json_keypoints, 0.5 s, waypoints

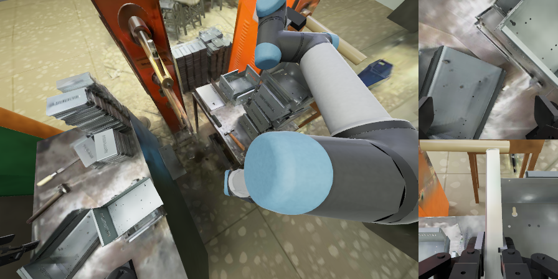R 453 -771 413, -6 -65 -76, -100 8 1, 10. L 328 410 326, 0 -2 -100, -66 -75 1, 85. Camera 151 -182 792, 31 -20 -93, -53 -85 0
{"right": {"points": [460.3, -693.6, 503.6, 468.0, -772.6, 412.4, 438.5, -770.1, 412.6]}, "left": {"points": [327.4, 412.2, 445.7, 293.1, 371.0, 326.2, 362.8, 449.4, 325.2]}}

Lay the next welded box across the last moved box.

{"right": {"points": [640.7, -705.9, 522.1, 643.1, -784.5, 430.9, 623.2, -782.9, 431.2]}, "left": {"points": [327.4, 412.2, 445.6, 293.0, 371.0, 326.1, 362.7, 449.5, 325.1]}}
